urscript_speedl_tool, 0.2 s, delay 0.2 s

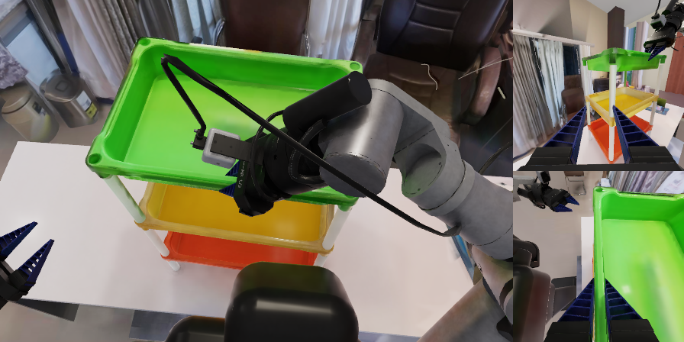R -59 556 283, -66 73 17, 15 -9 98, 18. L -407 665 238, 64 -17 75, 76 0 -65, 51. Camera 1204, -1 87 49, 100 1 0

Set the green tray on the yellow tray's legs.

speedl(in_tool([0.005, 0.000, -0.001, 0.00, 0.00, 0.00]), a=5) # right
rq_move(255) # right
speedl(in_tool([0.000, 0.000, 0.000, 0.00, 0.00, 0.00]), a=5) # left
rq_move(127) # left
